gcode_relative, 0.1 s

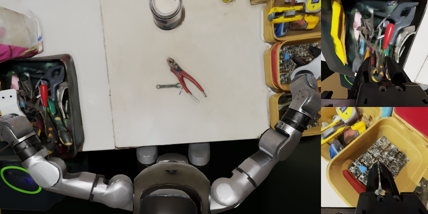R 369 -425 109, 49 -40 -77, -64 -77 -2, 3. L 213 474 170, 15 23 -96, 18 -96 -20, 32. Camera 292 -7 874, -9 6 -99, 0 -100 -6

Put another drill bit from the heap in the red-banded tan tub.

T1 G91 G1 X0.2 Y1.2 Z-2.3 A0.5 B-0.1 C0.0 S0.0
T2 G91 G1 X0.0 Y0.0 Z0.0 A0.0 B0.0 C0.0 S32.3
